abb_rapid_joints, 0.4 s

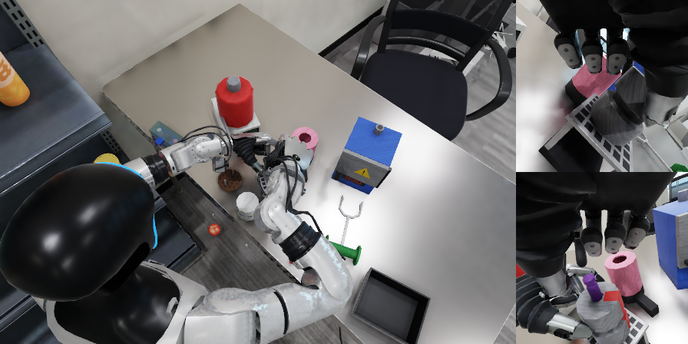R joints -51 -50 29 -31 -14 69 25, 354 -116 159, 22 68 -70, -94 33 3, 30, tips 11 -81 138, 11 -127 136, 15 -88 86, 26 -92 78, 38 -100 70. L joints -75 23 -57 45 -12 -13 -12, 361 -110 97, -43 -77 -48, 87 -49 0, 48, tips 1 73 132, 2 140 132, 11 95 81, 26 99 78, 41 102 69. Camera 1 -184 781, 43 13 -89, 28 -96 0
T_ROB_R: MoveAbsJ [-51.3,-49.7,29.0,-31.0,-13.7,69.0,25.4], vmax, fine, tool0;
T_ROB_R: g_MoveTo 30.3;
T_ROB_R: Set_thumb [11.3,-81.2,137.8];
T_ROB_R: Set_index [11.4,-126.8,135.9];
T_ROB_R: Set_middle [14.9,-87.8,85.6];
T_ROB_R: Set_ring [26.3,-92.4,77.9];
T_ROB_R: Set_little [38.0,-100.1,69.8];
T_ROB_L: MoveAbsJ [-74.9,23.3,-56.8,44.6,-11.9,-13.3,-12.1], vmax, fine, tool0;
T_ROB_L: g_MoveTo 48.5;
T_ROB_L: Set_thumb [1.0,72.9,132.1];
T_ROB_L: Set_index [1.9,140.4,132.0];
T_ROB_L: Set_middle [11.1,95.0,81.1];
T_ROB_L: Set_ring [26.1,99.1,77.7];
T_ROB_L: Set_little [40.5,102.4,68.6];

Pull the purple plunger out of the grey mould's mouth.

T_ROB_R: MoveAbsJ [-51.4,-49.3,29.2,-30.2,-14.2,68.2,24.3], vmax, fine, tool0;
T_ROB_R: g_MoveTo 28.5;
T_ROB_R: Set_little [38.0,-100.1,69.7];
T_ROB_L: MoveAbsJ [-75.9,21.8,-56.2,49.9,-12.5,-16.8,-14.2], vmax, fine, tool0;
T_ROB_L: g_MoveTo 35.6;
T_ROB_L: Set_index [1.9,140.3,132.0];
